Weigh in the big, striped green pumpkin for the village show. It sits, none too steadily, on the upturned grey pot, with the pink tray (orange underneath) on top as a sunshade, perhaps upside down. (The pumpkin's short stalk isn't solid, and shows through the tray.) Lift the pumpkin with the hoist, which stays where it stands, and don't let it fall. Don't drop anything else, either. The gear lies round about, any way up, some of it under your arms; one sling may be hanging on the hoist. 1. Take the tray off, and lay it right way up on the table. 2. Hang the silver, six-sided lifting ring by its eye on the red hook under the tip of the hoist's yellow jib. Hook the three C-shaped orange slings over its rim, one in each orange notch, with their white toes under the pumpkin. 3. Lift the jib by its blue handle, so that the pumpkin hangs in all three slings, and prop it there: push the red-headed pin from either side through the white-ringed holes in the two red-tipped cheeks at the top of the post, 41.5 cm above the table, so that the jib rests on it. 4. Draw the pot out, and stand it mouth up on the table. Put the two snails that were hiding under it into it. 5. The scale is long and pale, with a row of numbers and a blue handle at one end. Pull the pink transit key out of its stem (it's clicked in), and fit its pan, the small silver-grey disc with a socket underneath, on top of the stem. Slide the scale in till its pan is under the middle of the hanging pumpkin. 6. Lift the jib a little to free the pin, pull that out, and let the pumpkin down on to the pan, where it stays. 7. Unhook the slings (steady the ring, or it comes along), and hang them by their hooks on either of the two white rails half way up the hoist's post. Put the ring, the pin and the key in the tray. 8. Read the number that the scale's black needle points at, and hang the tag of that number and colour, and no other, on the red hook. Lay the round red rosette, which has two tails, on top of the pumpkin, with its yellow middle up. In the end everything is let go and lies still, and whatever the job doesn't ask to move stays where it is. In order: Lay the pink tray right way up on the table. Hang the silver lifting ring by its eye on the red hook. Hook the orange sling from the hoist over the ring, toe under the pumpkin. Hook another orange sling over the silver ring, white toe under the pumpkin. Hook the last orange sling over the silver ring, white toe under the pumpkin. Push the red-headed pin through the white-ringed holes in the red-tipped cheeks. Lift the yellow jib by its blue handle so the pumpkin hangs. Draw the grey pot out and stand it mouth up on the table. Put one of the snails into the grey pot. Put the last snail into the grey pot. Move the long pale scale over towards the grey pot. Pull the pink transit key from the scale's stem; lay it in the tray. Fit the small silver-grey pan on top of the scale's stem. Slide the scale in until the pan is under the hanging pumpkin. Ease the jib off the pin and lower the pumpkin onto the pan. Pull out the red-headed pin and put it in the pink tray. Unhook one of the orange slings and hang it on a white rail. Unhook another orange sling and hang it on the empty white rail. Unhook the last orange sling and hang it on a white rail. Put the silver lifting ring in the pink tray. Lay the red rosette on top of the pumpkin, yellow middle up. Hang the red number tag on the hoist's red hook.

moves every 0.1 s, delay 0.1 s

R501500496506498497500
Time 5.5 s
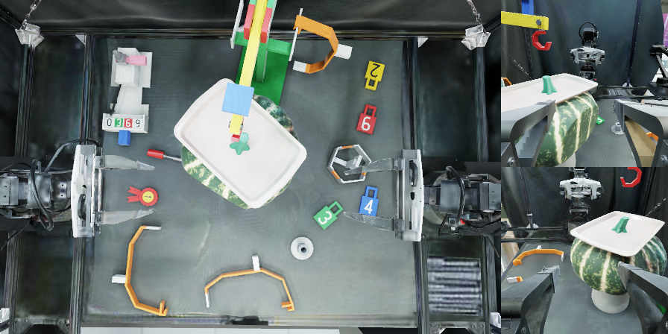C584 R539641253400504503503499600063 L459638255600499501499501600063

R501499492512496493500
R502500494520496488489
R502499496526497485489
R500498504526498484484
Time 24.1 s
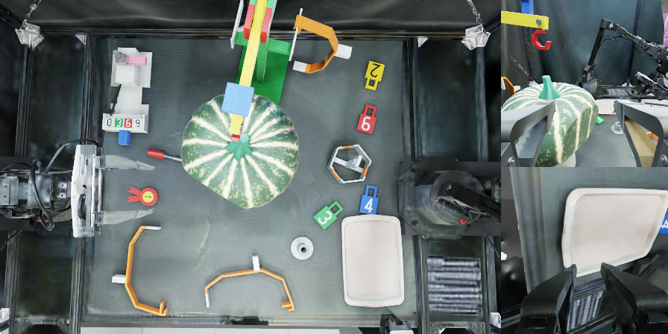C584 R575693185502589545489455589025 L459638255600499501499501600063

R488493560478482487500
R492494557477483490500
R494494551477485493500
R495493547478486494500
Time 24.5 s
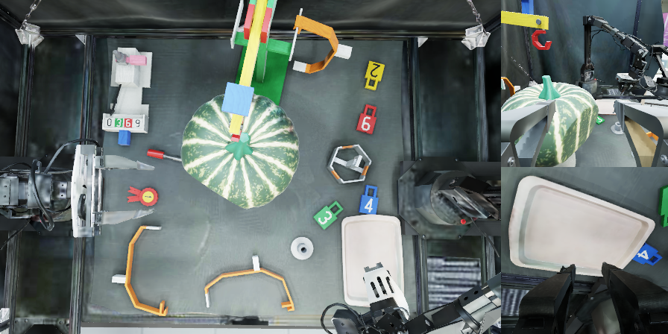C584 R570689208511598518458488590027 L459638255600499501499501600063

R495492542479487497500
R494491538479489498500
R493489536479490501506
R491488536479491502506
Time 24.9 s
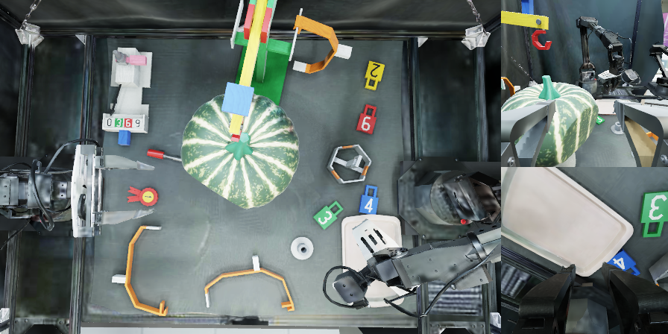C584 R568685224512599494441513580029 L459638255600499501499501600063

R488485536480491505505
R485484536480492506500
R485486538480493508500
R484487541480493510500
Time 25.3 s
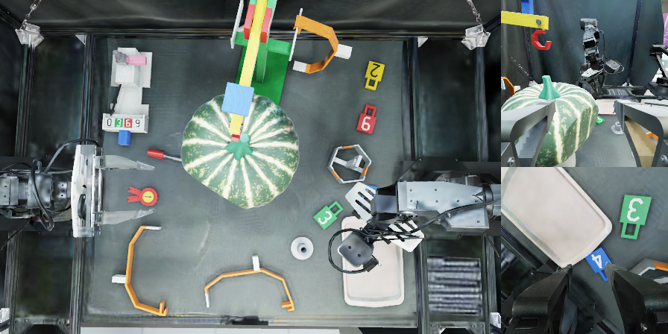C584 R564680238508595471429526566034 L459638255600499501499501600063

R485491544480493512500
R487494547479494513500
R491499549479495515500
R494504550478495517500
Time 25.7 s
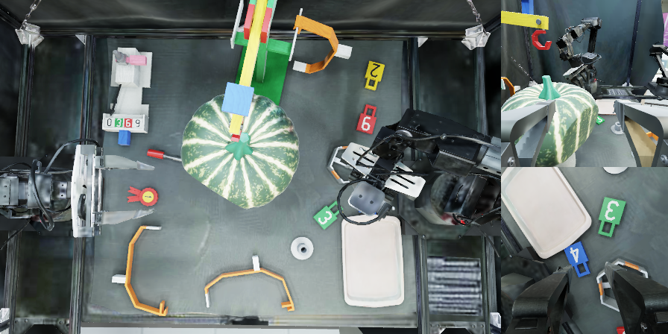C584 R561677254498587450418527551034 L459638255600499501499501600063

R499511549477496520500
R503517548477497522500
R508524540478500525500
R511529532478502526500
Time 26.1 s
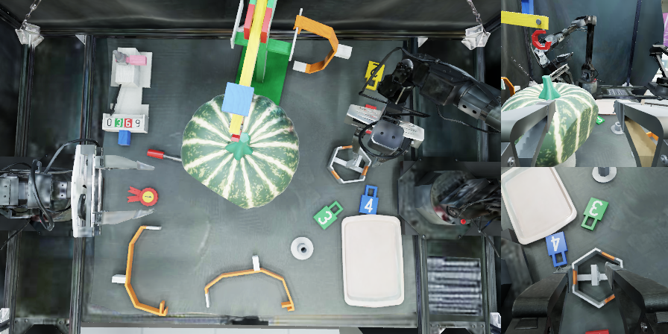C584 R562680269484571432410517539034 L459638255600499501499501600063

R506530515483503519500
R501530499488503511500
R497520493493501505500
R497511494496501502500
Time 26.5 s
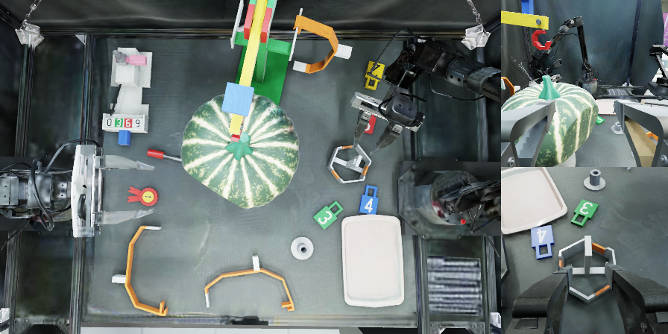C584 R564689277467552421408500538034 L459638255600499501499501600063

R498505497497501500500
R499503497497501500500
R499503497497501500500
R499503497497501500500
R499503497
R499502497497501500500
R499502497
R499502498
R499503498
R499502498
R499503498
R498502498
R496512491
R494521484497500499500
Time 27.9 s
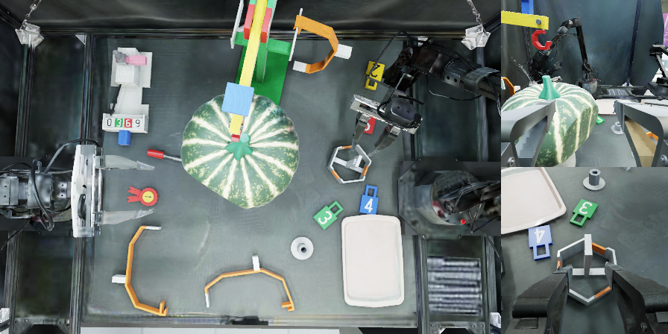C584 R564691277466550420408499539034 L459638255600499501499501600063

R492526480497500499500
R492527480
R494522483
R496516487
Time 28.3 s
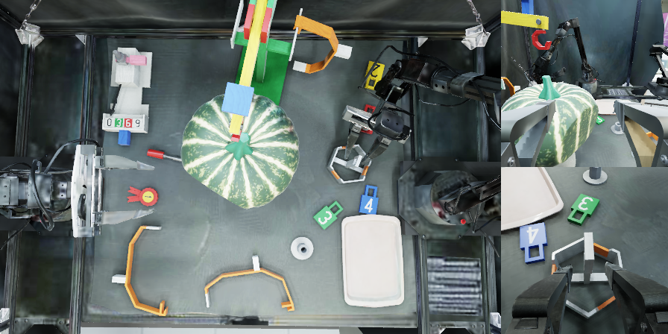C584 R562699272466550420408499539034 L459638255600499501499501600063

R497510491498501500465
R499506493498500500465
R500504494497500499479
R500503494497500499493
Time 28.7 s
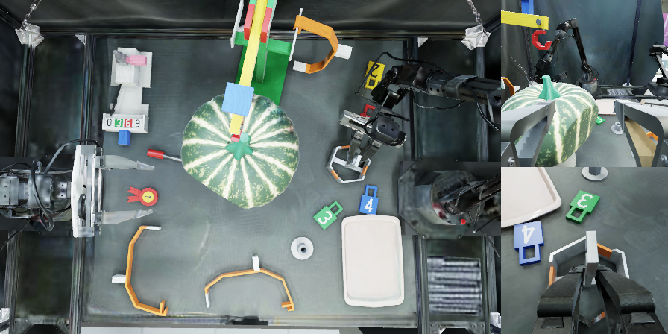C584 R561702270466551421408499539008 L459638255600499501499501600063

R500503495497500499493
R500503495497500500493
R499490498498500500493
R498477500500500500493
R498468500
R497467500
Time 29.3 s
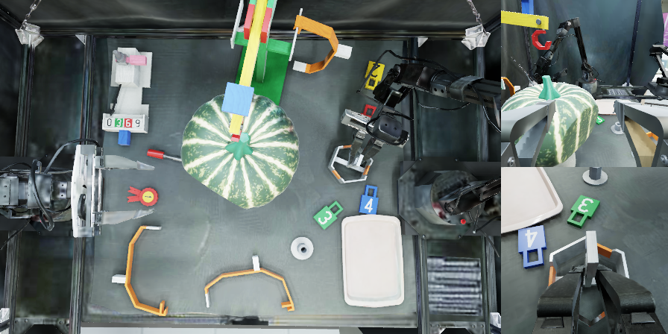C584 R561698270466551421408499539008 L459638255600499501499501600063

R498479499
R500491498
R500498498
R499498498
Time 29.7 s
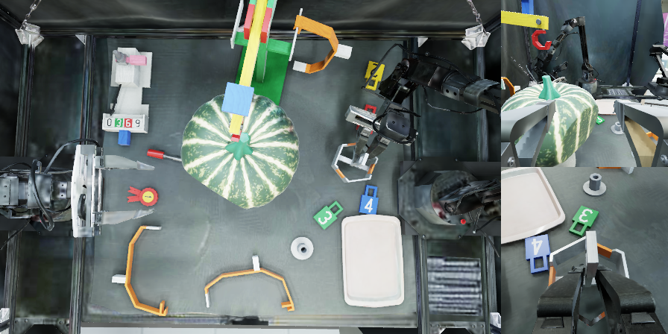C584 R561691270466552422408499539008 L459638255600499501499501600063

R498499499
R499499498
R499499498
R499499498
R498499498497501500493
R498499498497501500493
R498499498497501500493
R498499498
R498499498
hold
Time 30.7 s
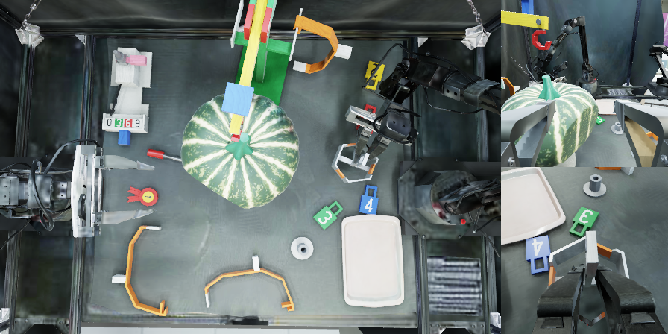C584 R561691270466552421408499539008 L459638255600499501499501600063

hold
R494487492504503495493
R489473486511506490493
R484454478520507491493
